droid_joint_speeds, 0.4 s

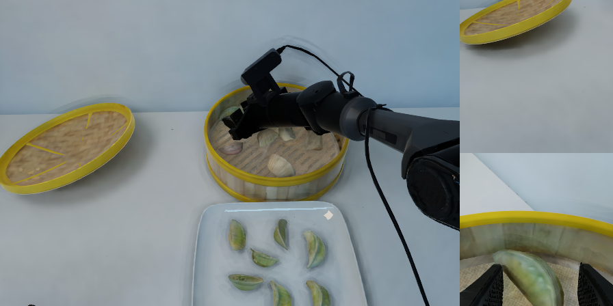R joints 21 147 -115 67 20 -85, 592 6 41, 60 58 -56, 73 -68 8, 47. L joints -2 0 2 -2 24 5, 171 288 133, 93 -3 -37, -7 -99 -8, 99. Camera 15 8 533, 69 2 -72, -1 -100 -4

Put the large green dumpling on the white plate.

[0.01, -0.12, 0.28, 0.49, -0.04, -0.51, 0.76, 0.00, 0.00, 0.00, 0.00, 0.00, 0.00, 0.00]
